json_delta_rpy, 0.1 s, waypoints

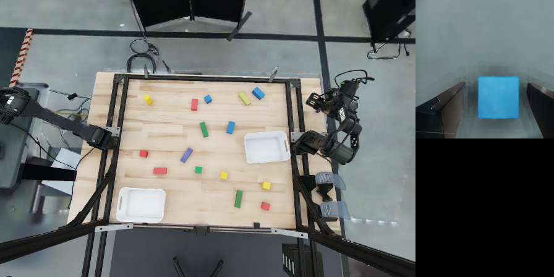R 204 -575 46, 35 -19 -92, 50 87 1, 39. L 163 965 20, 12 40 -91, 95 -30 0, 54. Camera -213 -27 965, 26 1 -97, 3 -100 -1

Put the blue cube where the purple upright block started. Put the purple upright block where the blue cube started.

{"right": {"position": {"x": -2.9, "y": 1.5, "z": 8.1}, "rotation": {"roll": -0.1, "pitch": -0.2, "yaw": 0.0}, "grip": 0.60}, "left": {"position": {"x": -1.1, "y": -3.6, "z": 7.4}, "rotation": {"roll": 0.0, "pitch": -0.1, "yaw": 0.1}, "grip": 0.69}}
